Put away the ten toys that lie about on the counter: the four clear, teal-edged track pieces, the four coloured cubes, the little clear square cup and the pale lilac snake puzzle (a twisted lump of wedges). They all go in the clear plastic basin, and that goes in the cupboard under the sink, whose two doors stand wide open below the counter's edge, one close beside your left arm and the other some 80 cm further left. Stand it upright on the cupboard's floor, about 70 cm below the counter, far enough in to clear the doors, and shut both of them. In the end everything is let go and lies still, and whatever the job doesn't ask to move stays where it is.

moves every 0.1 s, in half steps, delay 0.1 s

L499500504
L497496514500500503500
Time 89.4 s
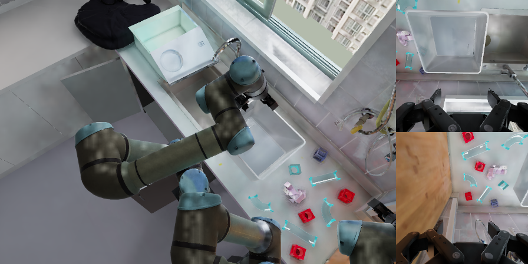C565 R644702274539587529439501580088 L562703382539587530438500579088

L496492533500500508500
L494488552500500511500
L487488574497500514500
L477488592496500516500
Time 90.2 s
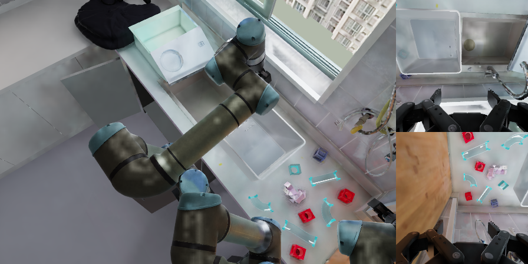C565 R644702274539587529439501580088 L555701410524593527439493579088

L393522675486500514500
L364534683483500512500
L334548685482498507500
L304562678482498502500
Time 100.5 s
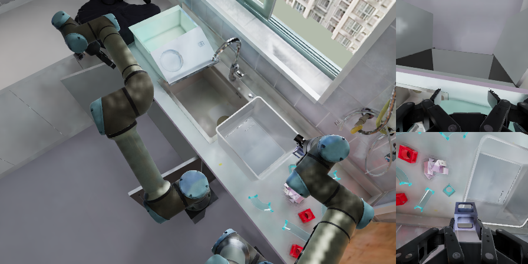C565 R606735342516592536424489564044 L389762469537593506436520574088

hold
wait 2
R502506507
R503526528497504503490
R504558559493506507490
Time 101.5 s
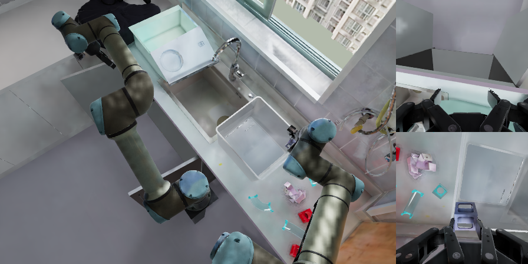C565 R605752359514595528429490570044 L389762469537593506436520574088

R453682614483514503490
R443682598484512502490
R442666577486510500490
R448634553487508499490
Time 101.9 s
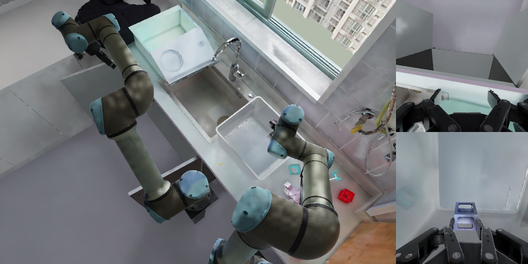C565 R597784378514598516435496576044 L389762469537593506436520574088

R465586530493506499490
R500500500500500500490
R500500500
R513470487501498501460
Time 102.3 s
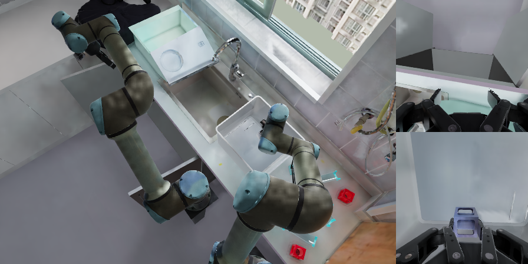C565 R594793382515598513437499578045 L389762469537593506436520574088

R503492497500500500460
R503494497500500500460
hold
hold
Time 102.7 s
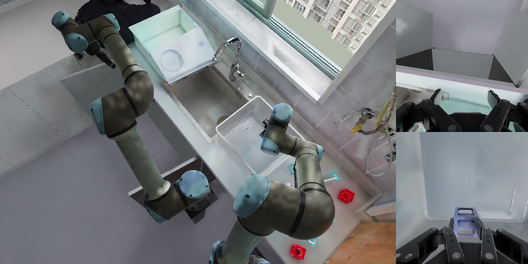C565 R594792381515598513437499577045 L389762469537593506436520574088

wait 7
R490500504
R483502509
R479504510
R483508509
R485508507
R486508509
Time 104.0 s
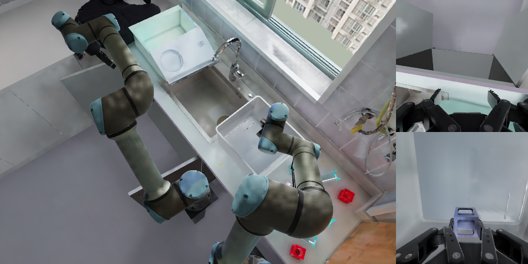C565 R590793383514598514436499577045 L389762469537593506436520574088

R489508509
R493510507
R497512506
R499510504
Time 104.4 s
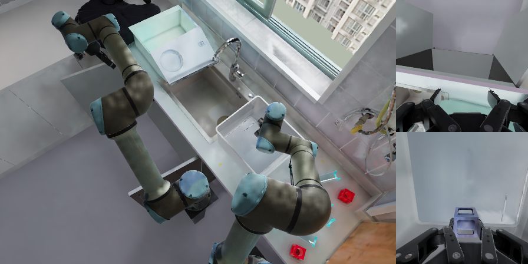C565 R589794384514598514436499577045 L389762469537593506436520574088

R500506503500500500514
R499502501500500500513
R500502500500500500513
R500502500500500500509
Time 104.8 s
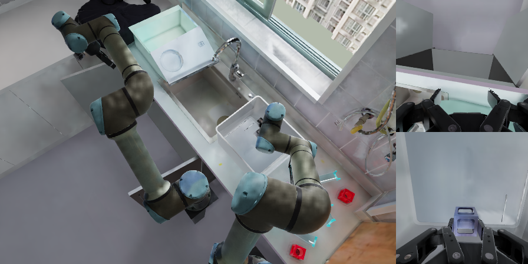C565 R588795384514598514436499577053 L389762469537593506436520574088

hold
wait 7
R500498500
R500490500
R500480500
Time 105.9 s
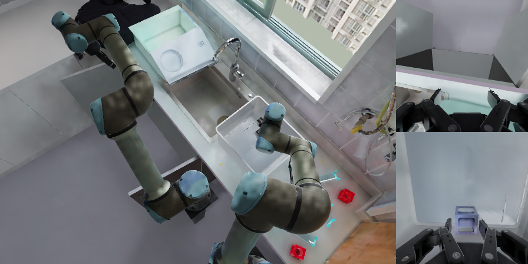C565 R588795384514598514436499577058 L389762469537593506436520574088

R501470501
R501468501
R500478503
R500488503
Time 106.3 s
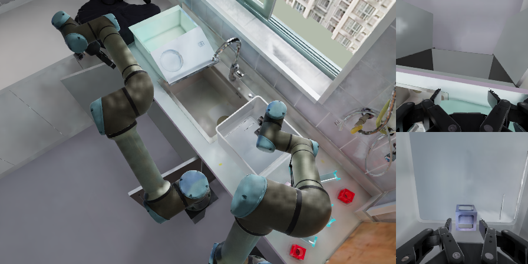C565 R588791384514598513436499577058 L389762469537593506436520574088

R500496503
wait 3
R515474490500510500500
R550418457499530499500
R591352413499556499500
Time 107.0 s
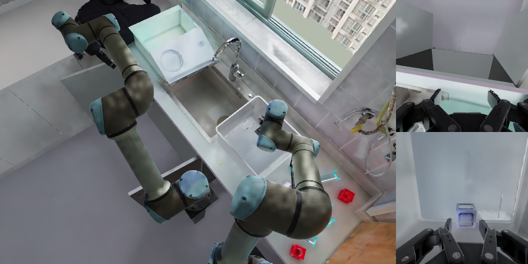C565 R590788383515598513439499579058 L389762469537593506436520574088

R606314377500572497500
R592324369500570497500
R558376397500550497500
R526440447500524497500
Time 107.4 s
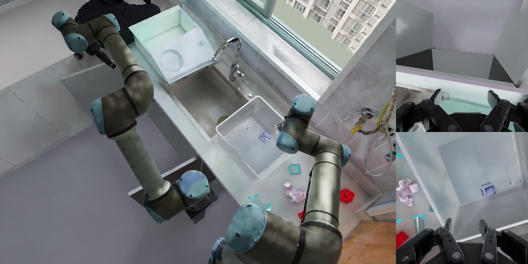C565 R606758363520598505475500597058 L389762469537593506436520575088

R508486486500506500500
hold
hold
hold
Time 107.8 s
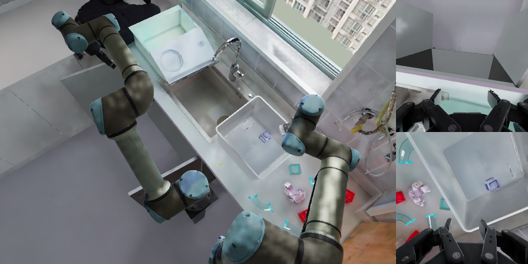C565 R608753359520598504482500598058 L389762469537593506436520575088

R534516488500510497500
R614554455498536490500
R712604397497568483500
R666584413497554486500
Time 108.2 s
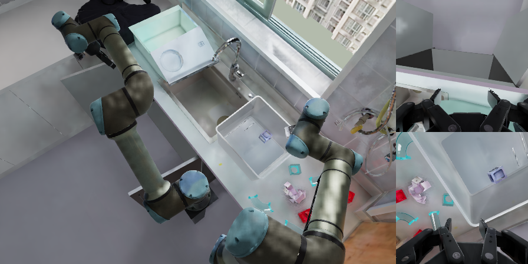C565 R620759354524597501495500600058 L389762469537593506436520575088

R679594373496564484500
R682600334494572480500
R659590348496564484500
R610568364497550486500
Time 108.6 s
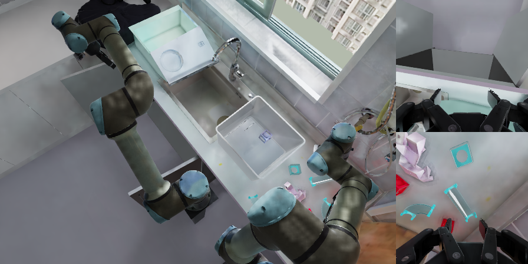C565 R655777329532594486538501593058 L389762469537593506436520575088

R568546404498534490500
R557538419497528492500
R511510480499508499500
hold
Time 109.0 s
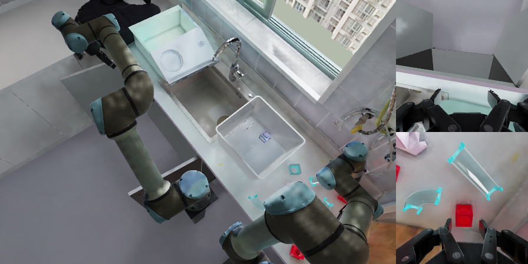C565 R668785313534591478556500583058 L389762469537593506436520575088

hold
hold
hold
R506510497500500500514
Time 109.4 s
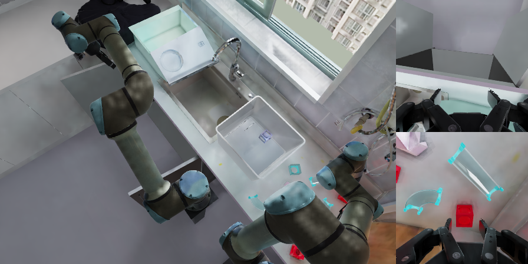C565 R667785313533591477556500583058 L389762469537593506436520575088

R510522496500500500514
R514530491500500500514
R511532491
R513532490
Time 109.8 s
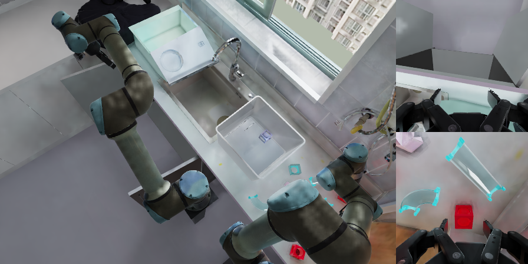C565 R670789312534591477556500583072 L389762469537593506436520574088

R514532491
R508522494
R506520494
R507524493
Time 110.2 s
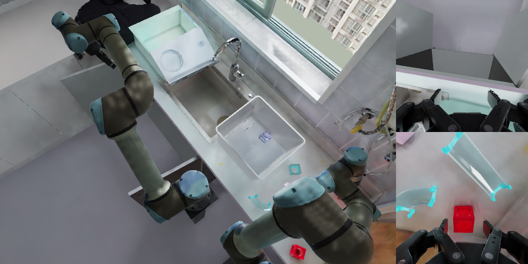C565 R671793311534591477556500583072 L389762469537593506436520574088

R510532490
R510532490
R508530491
R508528491
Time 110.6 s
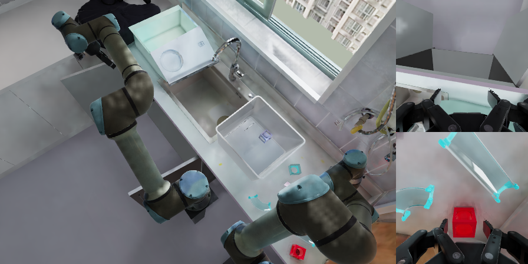C565 R673798310534591477556500583072 L389762469537593506436520574088

R507522493
R504518496
R503514497
R500510497500500500460
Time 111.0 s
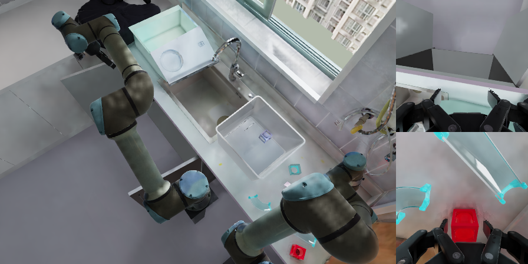C565 R675801309534591477556500583072 L389762469537593506436520574088

R500504497500500500460
R500502497500500500460
R500500497500500500460
R500502497499498501460
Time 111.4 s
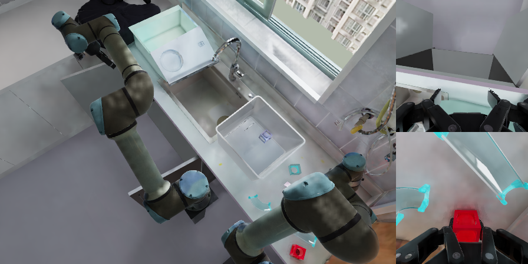C565 R675802309534591478556500583045 L389762469537593506436520574088

R499502499499498501460
R499502499500500500460
hold
hold
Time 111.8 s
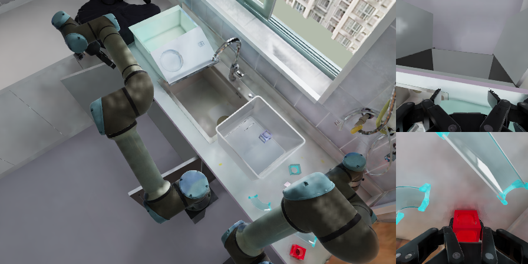C565 R675802309534591478556499583045 L389762469537593506436520574088

hold
hold
R497490500
R496478501
R494466503
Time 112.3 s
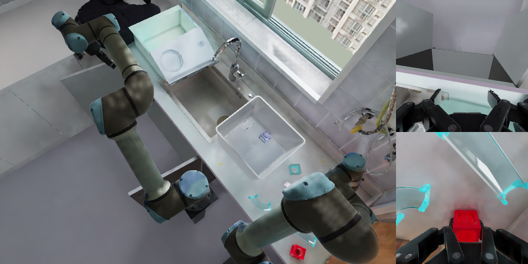C565 R674801308534591477556500583045 L389762469537593506436520574088

R494464506
R494464506
R497472506
R500482503
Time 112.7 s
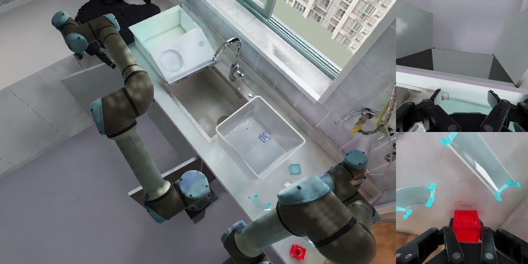C565 R673795309533592478556500583045 L389762469537593506436520574088

R501492501
R501496501
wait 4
R485484507500498500490
R444450523501498504490
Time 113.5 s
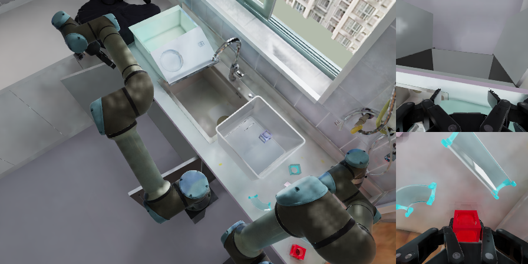C565 R673794309534591478556500583045 L389762469537593506436520574088

R385408538503496508490
R336378542503494511490
R318372529503494511490
R333392511502494510490
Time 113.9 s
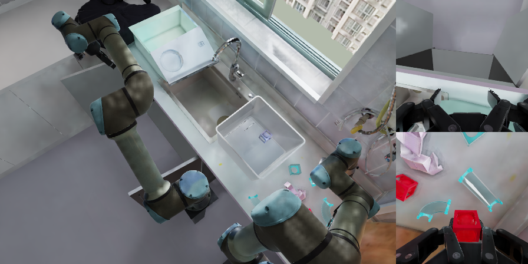C565 R652777316530593480553502584045 L389762469537593506436520574088

R381430499502498507490
R445470496
R486494497
hold
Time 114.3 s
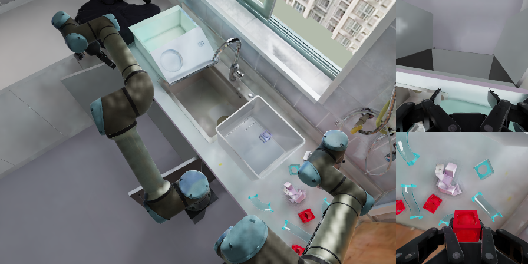C565 R633765316526595481552503585045 L389762469537593506436520574088

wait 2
R495496523500490500490
R480482584504466496490
R448464670508436491490
R404446742514408489490
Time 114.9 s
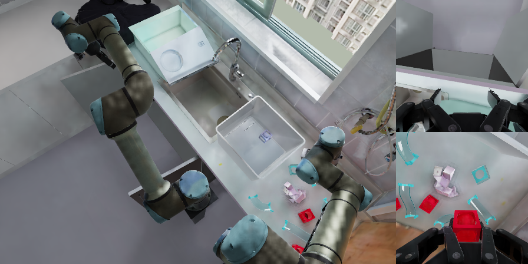C565 R631764325530594486541501591045 L389762469537593506436520574088

R352436778514392486490
R391456684510428490490
R362456673511430489490
R338452666513428487490
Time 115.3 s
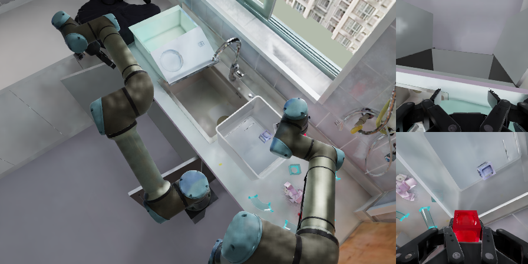C565 R610754365538592512487493599045 L389762469537593506436520574088

R353458648511434489490
R380470601507452490490
R417480562506468494490
R426482553504474496490
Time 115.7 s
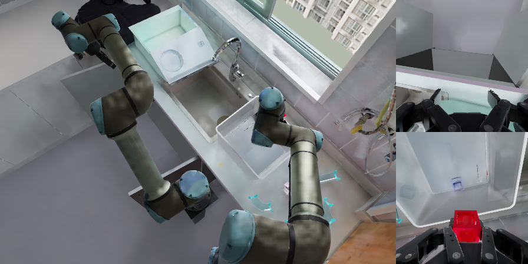C565 R586747389536588531452489587045 L389762469537593506436520574088

R483496512501494499490
hold
hold
hold
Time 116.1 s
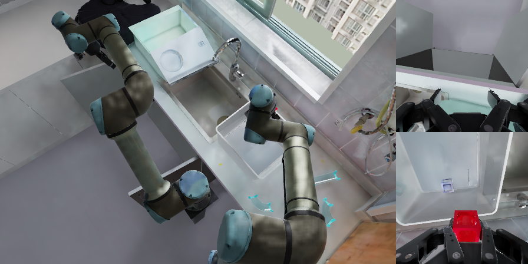C565 R580746393535587535446489583045 L389762469537593506436520574088

hold
R499532510497498500490
R499612530492494500490
R495708545483488500490
R489770540480484500490
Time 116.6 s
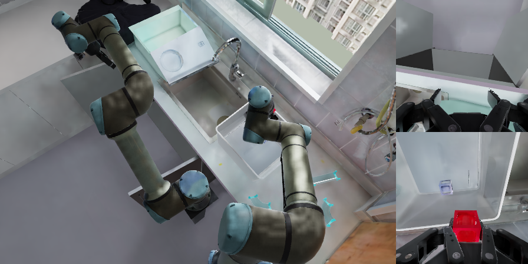C565 R580758396534588533444491582045 L389762469537593506436520574088

R483762520480484500490
R486692503486490500490
R491590497493496499490
R499524499
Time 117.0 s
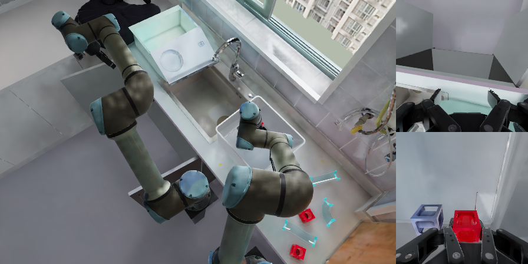C565 R578799399532591526438500578045 L389762469537593506436520574088

hold
hold
hold
R500498500500500500514
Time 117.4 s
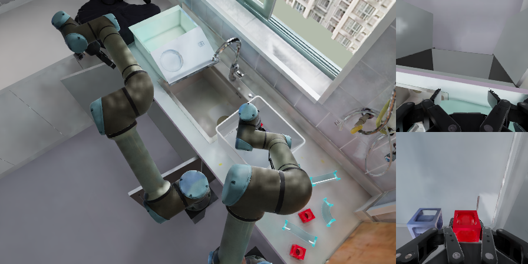C565 R578800399532591525438500578045 L389762469537593506436520574088

R500498500500500500512
R500496500500500500512
R500496500500500500508
R500486500
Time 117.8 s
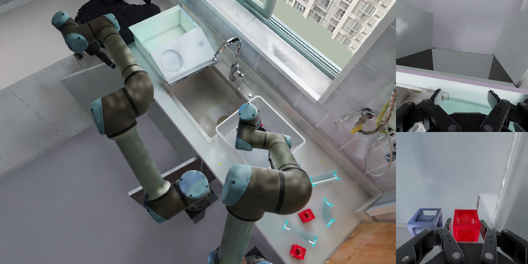C565 R578800399532591525438501578058 L389762469537593506436520574088

R500478503
R500480503
R501490501
hold
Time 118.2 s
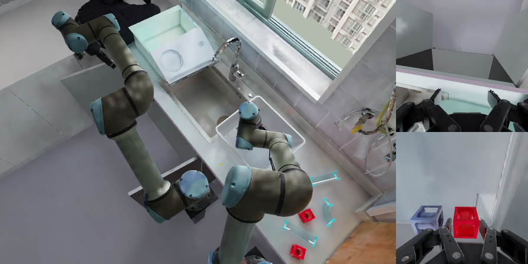C565 R578798399532591525438501578058 L389762469537593506436520574088

hold
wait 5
R496480496499496501500
R484428482496488504500
R468366458493478504500
